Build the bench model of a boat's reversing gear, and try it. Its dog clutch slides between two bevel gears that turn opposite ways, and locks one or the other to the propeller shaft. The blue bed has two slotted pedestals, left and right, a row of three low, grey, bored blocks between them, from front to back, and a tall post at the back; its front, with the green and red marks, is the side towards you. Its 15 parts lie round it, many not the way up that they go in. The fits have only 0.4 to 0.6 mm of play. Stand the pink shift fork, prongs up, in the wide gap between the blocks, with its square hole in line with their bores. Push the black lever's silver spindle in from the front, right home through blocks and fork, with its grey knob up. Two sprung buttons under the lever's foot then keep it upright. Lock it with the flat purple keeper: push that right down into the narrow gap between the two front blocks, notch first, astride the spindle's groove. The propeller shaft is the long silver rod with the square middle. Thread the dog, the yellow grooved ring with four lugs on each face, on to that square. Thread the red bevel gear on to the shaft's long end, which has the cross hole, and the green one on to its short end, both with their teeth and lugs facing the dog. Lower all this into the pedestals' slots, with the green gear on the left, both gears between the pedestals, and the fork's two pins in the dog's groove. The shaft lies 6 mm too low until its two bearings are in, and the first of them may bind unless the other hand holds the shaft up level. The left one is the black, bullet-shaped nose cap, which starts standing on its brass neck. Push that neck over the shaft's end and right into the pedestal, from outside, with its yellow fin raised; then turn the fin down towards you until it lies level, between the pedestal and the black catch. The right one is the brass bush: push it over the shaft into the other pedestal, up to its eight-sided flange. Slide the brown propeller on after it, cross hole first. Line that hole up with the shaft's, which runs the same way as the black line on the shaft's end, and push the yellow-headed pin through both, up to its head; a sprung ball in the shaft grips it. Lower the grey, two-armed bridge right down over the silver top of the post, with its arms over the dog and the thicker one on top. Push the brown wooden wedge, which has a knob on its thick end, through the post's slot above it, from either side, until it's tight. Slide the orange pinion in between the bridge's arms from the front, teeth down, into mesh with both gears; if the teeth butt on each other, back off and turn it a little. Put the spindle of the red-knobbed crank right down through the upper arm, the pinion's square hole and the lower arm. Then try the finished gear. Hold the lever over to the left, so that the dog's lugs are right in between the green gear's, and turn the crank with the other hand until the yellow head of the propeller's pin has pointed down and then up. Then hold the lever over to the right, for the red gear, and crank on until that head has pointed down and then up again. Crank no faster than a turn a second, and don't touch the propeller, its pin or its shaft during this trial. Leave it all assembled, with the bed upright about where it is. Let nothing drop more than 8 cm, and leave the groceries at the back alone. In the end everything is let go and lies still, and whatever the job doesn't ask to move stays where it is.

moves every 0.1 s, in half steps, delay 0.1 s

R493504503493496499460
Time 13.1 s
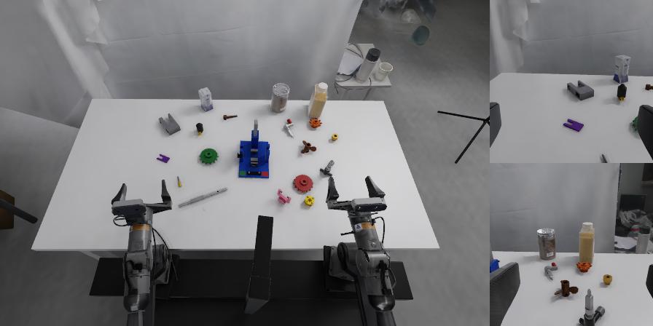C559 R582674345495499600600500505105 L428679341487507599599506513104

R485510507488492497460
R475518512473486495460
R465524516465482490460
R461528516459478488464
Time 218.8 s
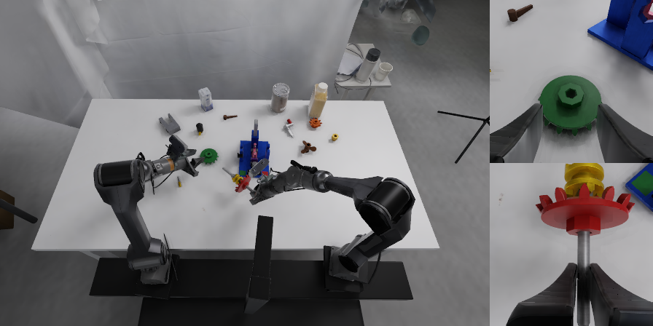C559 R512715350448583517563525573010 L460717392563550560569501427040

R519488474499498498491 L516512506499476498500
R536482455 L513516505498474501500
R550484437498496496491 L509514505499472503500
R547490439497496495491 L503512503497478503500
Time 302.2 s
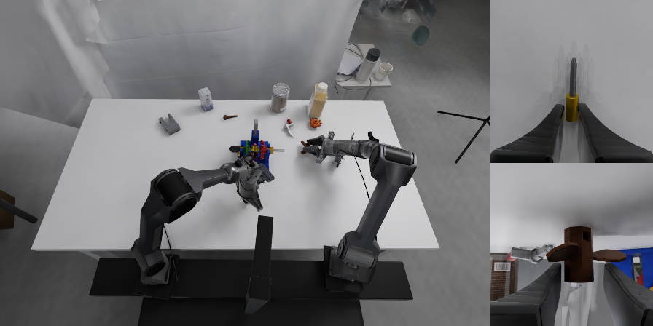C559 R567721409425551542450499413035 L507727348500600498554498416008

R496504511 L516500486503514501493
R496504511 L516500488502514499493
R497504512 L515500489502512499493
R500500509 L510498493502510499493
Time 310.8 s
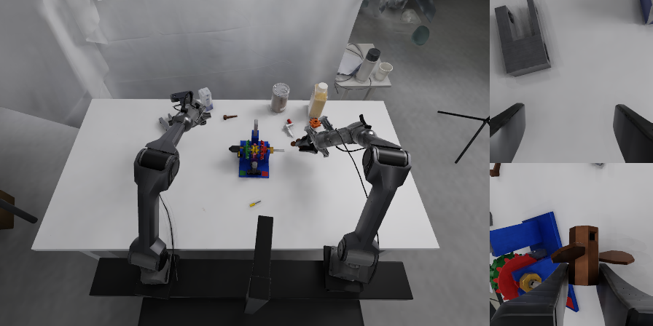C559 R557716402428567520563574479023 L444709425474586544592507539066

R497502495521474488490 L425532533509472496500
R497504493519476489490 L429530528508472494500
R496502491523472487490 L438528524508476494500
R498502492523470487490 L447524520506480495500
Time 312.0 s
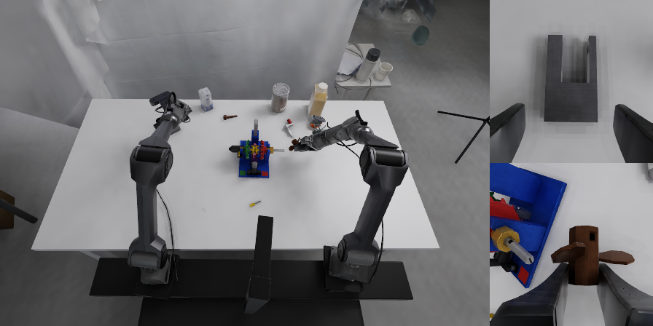C559 R557717399434574513572558538023 L427716431468584544581500559066

R499502489526460486490
R500502491526460486490
R500502491527460487490
R500502491527460487490
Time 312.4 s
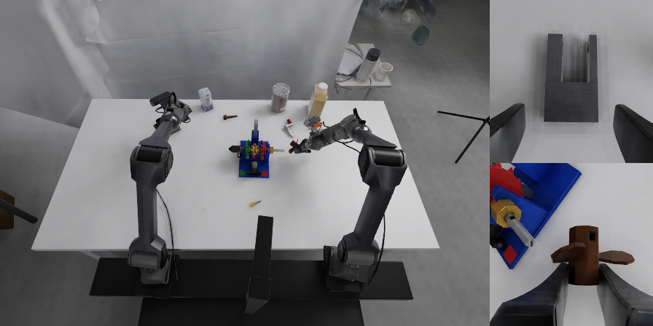C559 R557718398437577511565545562023 L427716431468584544581500559066

R500502491526460486490
R501502493525460486490
R501502493525460486490
R504502494525460486490
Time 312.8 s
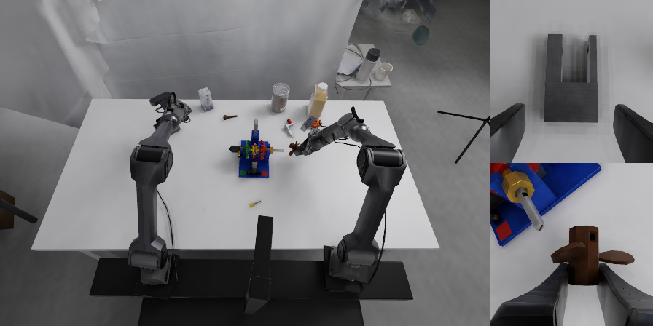C559 R557718397441580508549528583023 L427716431468584544581500559066

R503504492525460486490
R503504492525460486490
R504502494525460486490
R506502495523460487490
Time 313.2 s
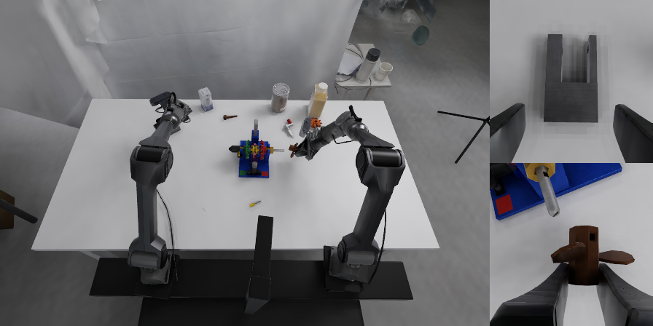C559 R557718397444583506532514594023 L427716431468584544581500559066

R506502495523458487490
R500502496521462488490
R496502495517466490490
R489502496510478493490
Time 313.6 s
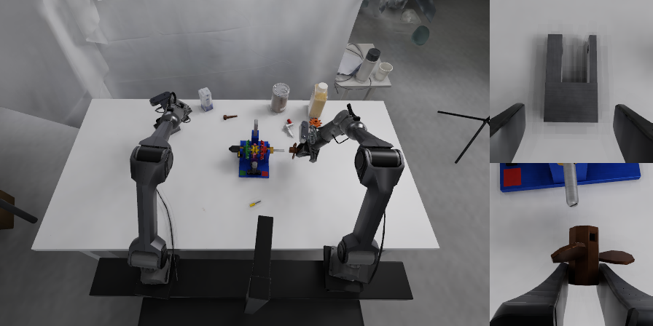C559 R557718397448585505510500600023 L427716431468584544581500559066

R487502500505488496490
R488502499
R493502499
R499504498
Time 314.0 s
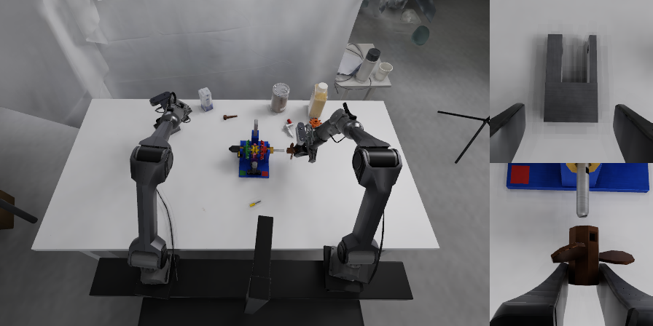C559 R555718396449586504502496600023 L427716431468584544581500559066

R502504499
R502504499
R502504499
R502504499
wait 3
R497504497498502501490
R494504496495502504490
R489504496
R488504497
R488504497
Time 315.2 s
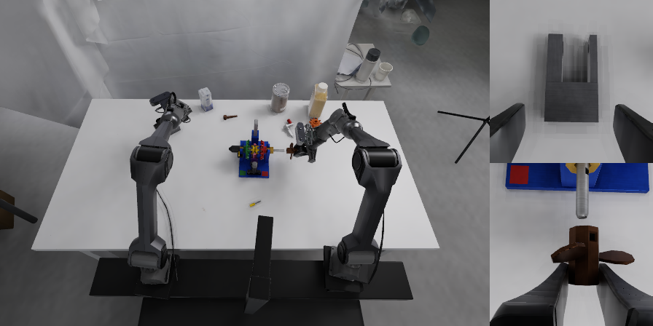C559 R555718397450586504502496600023 L427716431468584544581500559066

R489504496
R492504497
R495504498
R495504498
R495504498
R495504498
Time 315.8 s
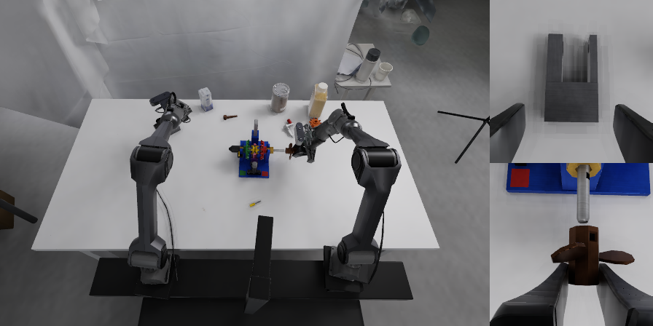C559 R554718396449586504502496600023 L427716431468584544581500559067

R497502497
hold
hold
hold
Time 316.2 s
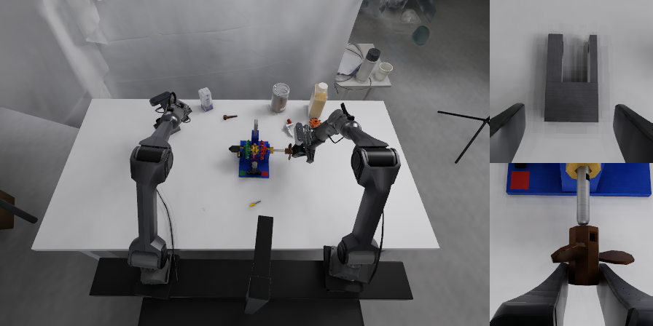C559 R554718396449586504502497600023 L427716431468584544581500559067

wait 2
R500498500501500497490
R502494499
R496494500
R492494502
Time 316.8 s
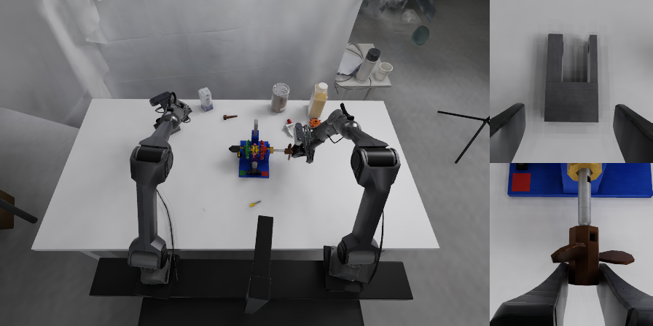C559 R553718396448586503503498600023 L427716431468584544581500559067

R492496502
R489496501
R483498501
R478500501
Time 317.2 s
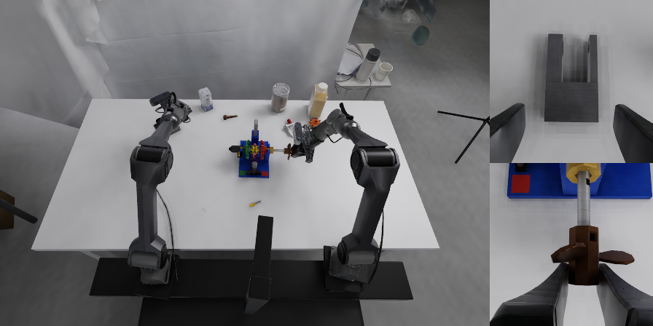C559 R553718396449586503503498600023 L427716431468584544581500559067

R500500500500500500490
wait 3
R491500500
R487500500503498501490
R487500500
R480500500
R474500501
R472500502503500501490
R467500504
R500500500500500500490
R500500500
hold
hold
R499496503504500500490
R502492504506500499490
R495492504506498499490
R490492502506498499490
R487492501506498499490
R482494504
R477496508504500500490
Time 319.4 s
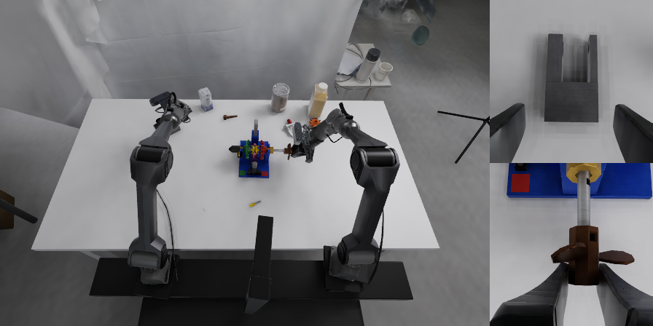C559 R553718396449586503502498600023 L427716431468584544581500559067

R477496508
R500500500500500500490
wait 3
R503496501
R505492502504500500490
R507492501
R507492501
R507494501
R505496502
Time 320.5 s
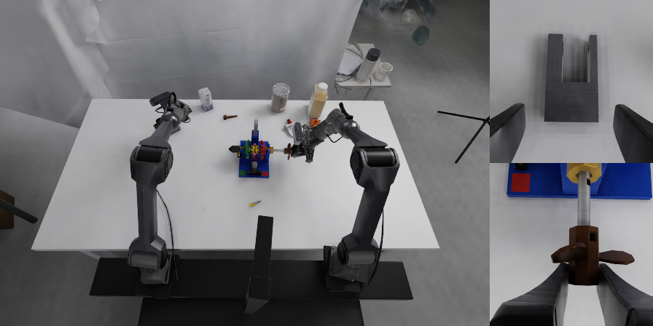C559 R553718396449586503502497600023 L427716431468584544581500559067

R505496502
R505496502
R505496502
R505496502
R504496500
R503496501
hold
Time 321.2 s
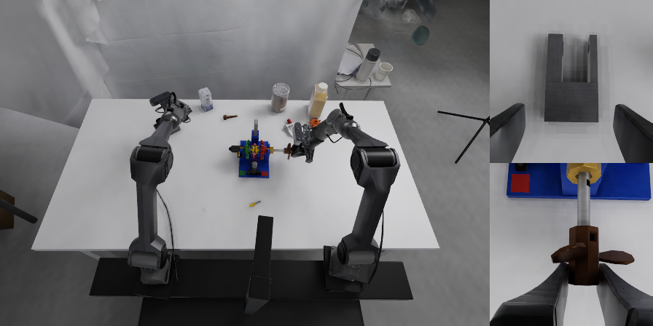C559 R553718396449586504502496600023 L427716431468584544581500559067

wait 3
R497500497497498499490
R490500498
R492500497
R491502500497498497490
R489502501
R484504499
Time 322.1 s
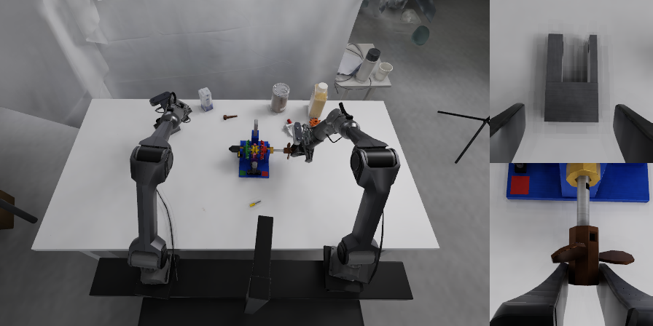C559 R552717396450586504502496600023 L427716431468584544581500559067

R479506498495498498490
R479506498494498501490
R482506499493500499490
R482506499491500500490
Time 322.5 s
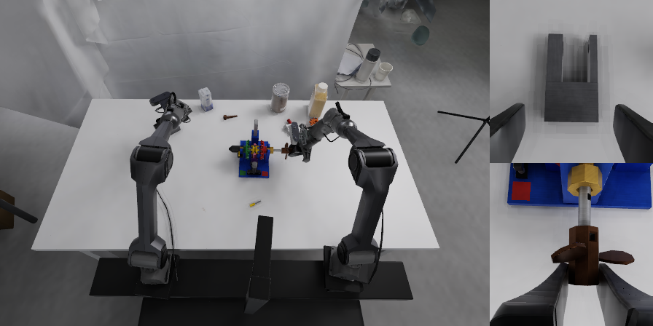C559 R550717396450587503501497600023 L427716431468584544581500559067

R481506498491500500490
R481506498491498500490
R481506498491498500490
R482506499491500500490
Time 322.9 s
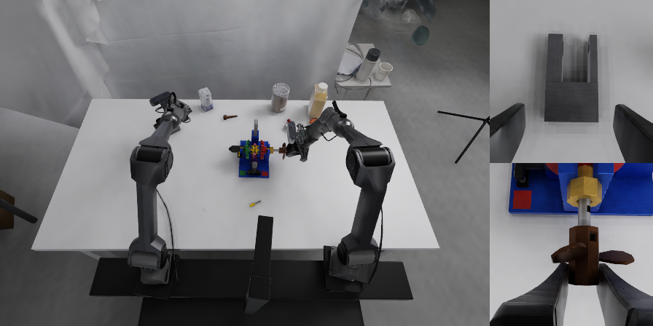C559 R547717396450586501501500600023 L427716431468584544581500559067

R481506498491500500490
R481506498490500498490
R482506499493498499490
R482508499493498499490
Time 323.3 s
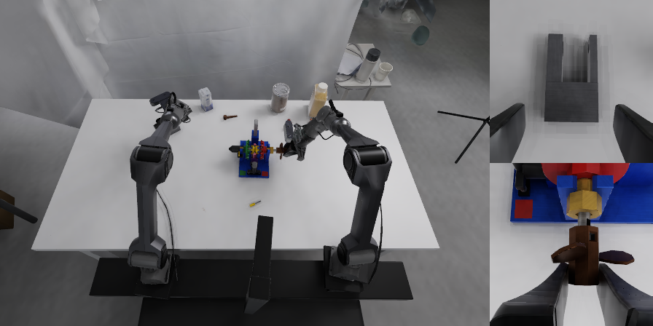C559 R544717396450586498501503600023 L427716431468584544581500559067

R481508498493498499490
R486508498493500499490
R485506500
R485504500496502502490
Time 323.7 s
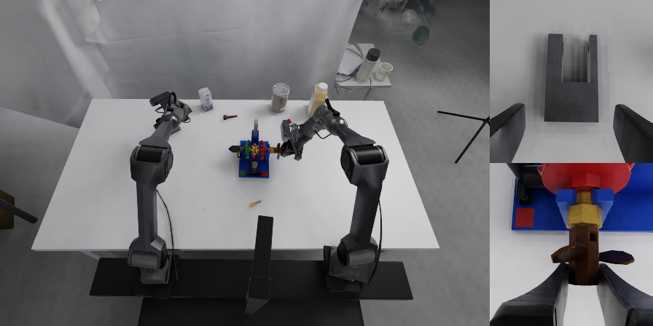C559 R542717396449586497501505600023 L427716431468584544581500559067

R483502501
R478500499497500503490
R473498499496500506490
R468498497496500506490
R500500500500500500490
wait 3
R496500500498500501514
R497500499498500501508
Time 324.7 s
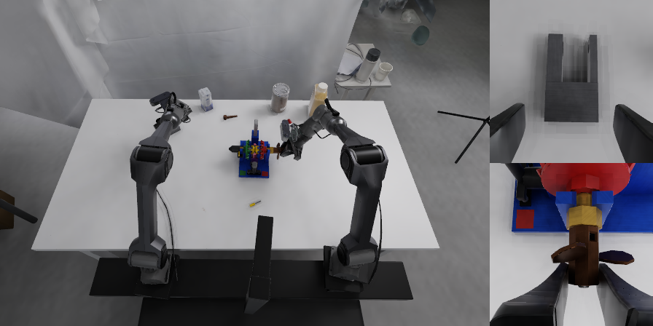C559 R542717396449586496502505600024 L427716431468584544581500559067

R497500499500500500505
hold
hold
hold
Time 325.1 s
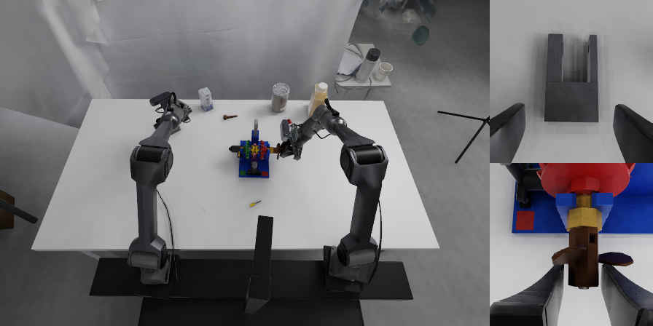C559 R541717396449586496502505600030 L427716431468584544581500559067

R507484501
R517468503
R523454487501498493500
R527446472501498488500
R518448448506492480500
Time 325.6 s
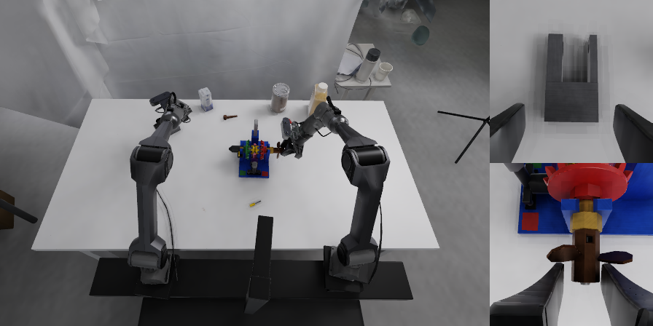C559 R542712396450587497501504600030 L427716431468584544581500559067

R505458429505488473500
R498474433505488473500
R489482433504484474500
R483488429504482476500
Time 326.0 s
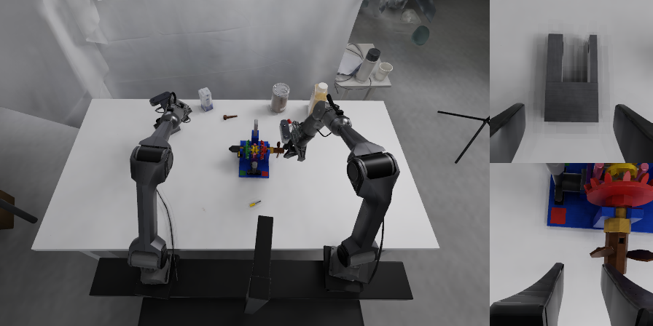C559 R542704385462593498494500600030 L427716431468584544581500559067

R482490431504482476500
R475494428504478476492
R474496428504476476492
R475500432503478479495
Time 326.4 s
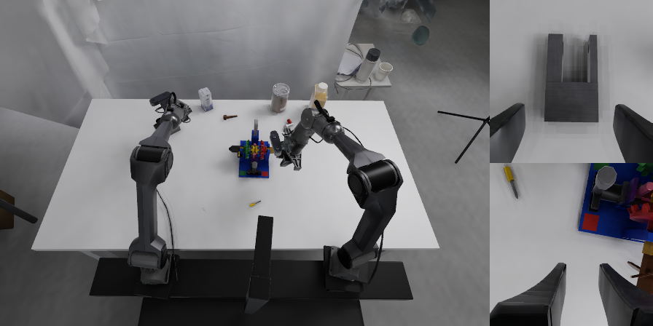C559 R536702373474596497481498598023 L427716431468584544581500559067

R472504434503478479500 L498510505
R468510431503478479500 L494518511
R468512435504478480500 L492522512
R463518440504480480500 L489530518
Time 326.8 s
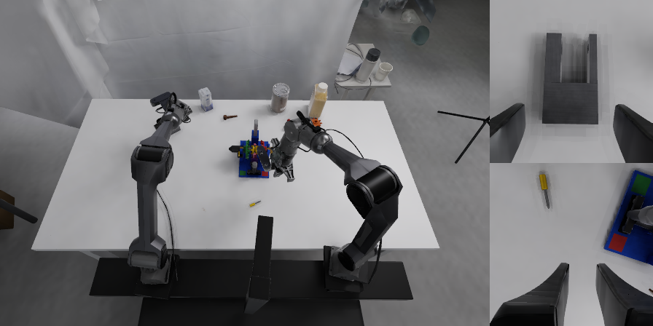C559 R529702362484599496467499594022 L427718432468584543581501559067

R459526444505480482500 L484534523504500498500
R456530448507482481500 L482536528
R456538457506488484500 L483530525
R460544470505492487500 L486522522
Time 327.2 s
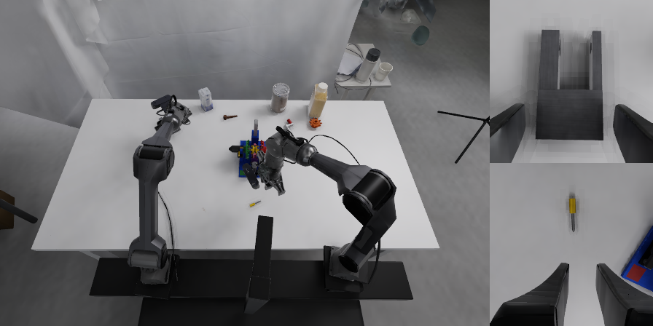C559 R521704352492600497457500590022 L425725434468585542581501559067

R464544479504496489500 L489514518504504500500
R472538487502498490500 L490510516
R478532490503498492500 L491506513
R487522500504498494500 L492504510
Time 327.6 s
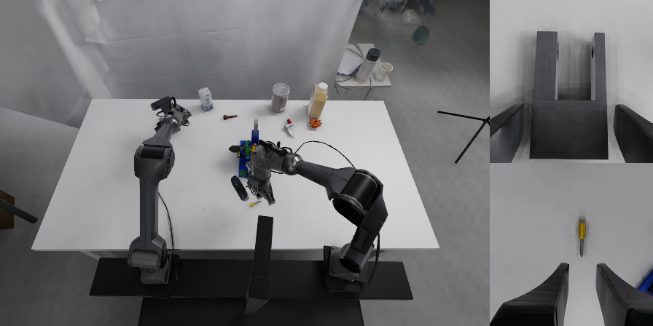C559 R516710347497600497455501589022 L424727436469585543581500559067

R486518502 L493502510
R487516506 L494500511
R487518506 L494500511
R486518504 L493502510
